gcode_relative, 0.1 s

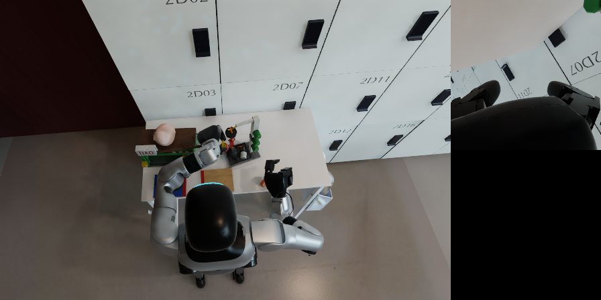R 275 -259 129, 76 -53 -39, 65 57 50, 58, tips -18 50 129, -20 117 126, -50 44 58. L 369 -41 176, 1 -47 -88, 100 2 0, 29, tips 9 65 123, 11 102 130, 46 41 54. Camera -126 -34 1085, 46 -1 -89, -7 -100 -2

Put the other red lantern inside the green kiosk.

T1 G91 G1 X0.0 Y0.0 Z0.0 A0.0 B0.0 C0.0 S62.6
T2 G91 G1 X-5.5 Y1.0 Z2.5 A0.0 B0.0 C0.0 S0.0
